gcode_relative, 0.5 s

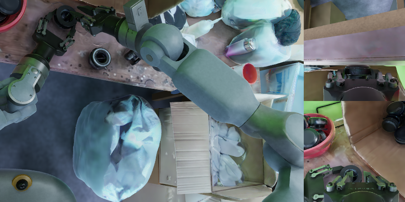R 640 20 66, 42 49 -77, 75 -66 0, 25. L 634 35 15, 90 -35 -24, 36 93 0, 60. Camera 255 240 858, 19 -51 -84, 8 -84 53

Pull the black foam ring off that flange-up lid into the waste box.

T1 G91 G1 X2.5 Y2.9 Z-17.2 A0.2 B-0.1 C0.2 S0.0
T2 G91 G1 X0.8 Y0.4 Z-0.1 A0.0 B0.0 C0.5 S19.4
